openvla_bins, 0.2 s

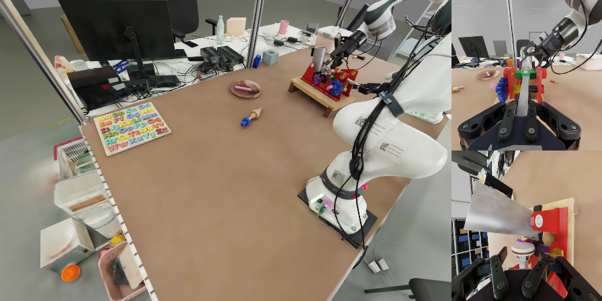R 603 -493 1115, -70 66 28, 53 21 82, 75. L 712 -349 1013, -53 -43 73, 84 -38 39, 23. Camera 669, 7 -65 -76

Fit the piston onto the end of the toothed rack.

128 128 128 128 128 128 215 128 128 128 128 128 128 1
